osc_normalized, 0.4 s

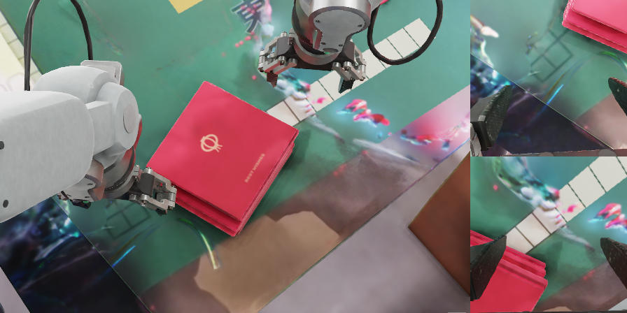R 415 -163 75, 2 -1 -100, -69 -73 -1, 85. L 426 123 71, 0 1 -100, -69 -72 0, 85. Camera 121 186 999, 28 -22 -94, -61 -79 0

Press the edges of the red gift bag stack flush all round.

[0.203, 0.136, -0.220, 0.063, 0.060, -0.463, -0.68, -0.195, -0.137, -0.216, -0.060, -0.041, -0.452, -0.68]
